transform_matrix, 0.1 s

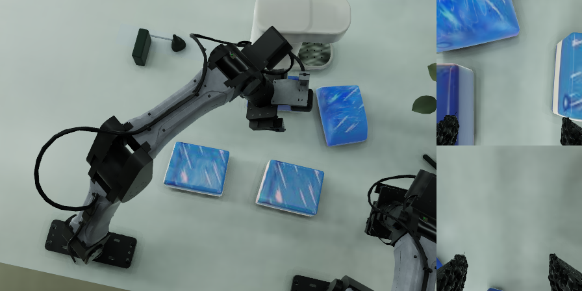R 218 -326 68, 26 4 -96, -96 3 -26, 63. L 361 -72 142, -3 -54 -84, -99 -8 9, 78. Camera 57 -2 1072, 21 5 -98, 22 -98 0
right matrix: -0.016 -0.964 0.264 0.218 -0.999 0.026 0.035 -0.326 -0.041 -0.263 -0.964 0.068; gripper: 0.063
left matrix: 0.117 -0.993 -0.034 0.361 -0.835 -0.080 -0.545 -0.072 0.538 0.092 -0.838 0.142; gripper: 0.078

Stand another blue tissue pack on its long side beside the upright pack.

right matrix: -0.016 -0.964 0.264 0.218 -0.999 0.026 0.035 -0.326 -0.040 -0.263 -0.964 0.068; gripper: 0.062
left matrix: 0.122 -0.985 -0.121 0.322 -0.871 -0.048 -0.490 -0.088 0.476 0.165 -0.863 0.140; gripper: 0.080
